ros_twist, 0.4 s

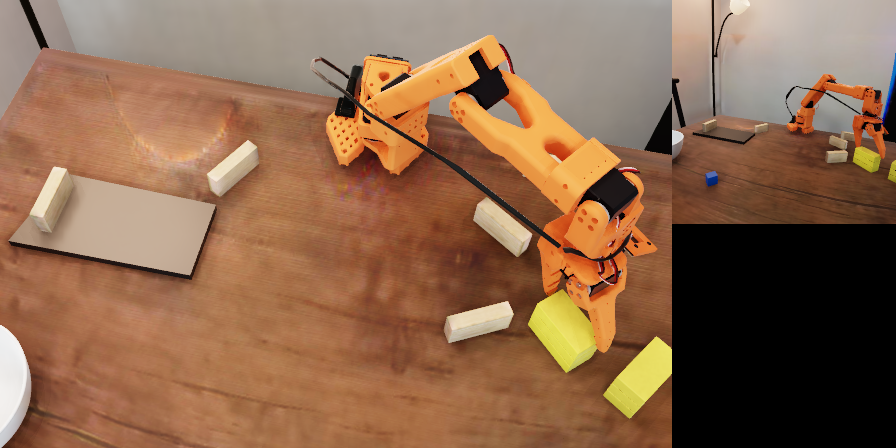R 160 208 43, 1 -2 -100, -73 -69 0, 61. Camera 529 74 700, -52 -11 -84, -21 98 0

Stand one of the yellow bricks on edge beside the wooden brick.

twist: {linear: {x: -0.002, y: -0.002, z: -0.002}, angular: {x: 0.02, y: -0.01, z: 0.00}}
gripper: {position: 0.021}
